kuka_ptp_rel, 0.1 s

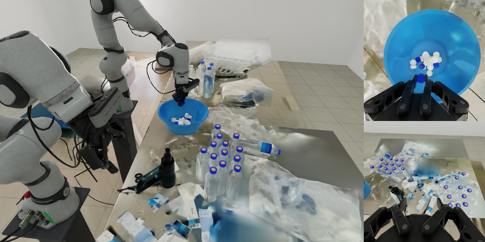R joints -6 -63 -6 -159 -1 124 -10, 349 -449 397, 48 -1 -88, -1 -100 1, 90. L joints -3 -6 -12 -148 2 141 18, 423 279 134, 0 3 -100, -56 -83 -3, 28. Camera 552 -826 816, -9 80 -59, 99 11 0

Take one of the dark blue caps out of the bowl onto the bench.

L: PTP_REL {A1 0.01, A2 -0.52, A3 0.23, A4 -0.38, A5 -0.10, A6 -0.10, A7 0.32}
L: GRIP(0.0)
